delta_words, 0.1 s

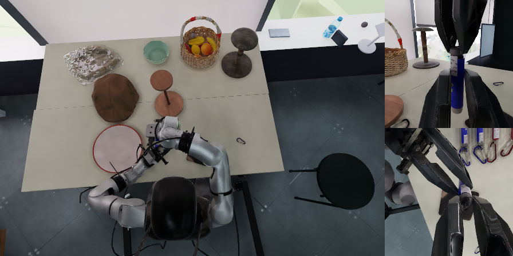R -79 806 203, -9 100 -1, 10 2 99, 12. L -85 839 198, 75 -25 61, 64 1 -77, 12. Camera 989, 1 95 30, 100 -1 0

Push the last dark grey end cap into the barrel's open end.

R down 6 near 1 tipaway 0 close 12 L up 2 tipright 1 close 12
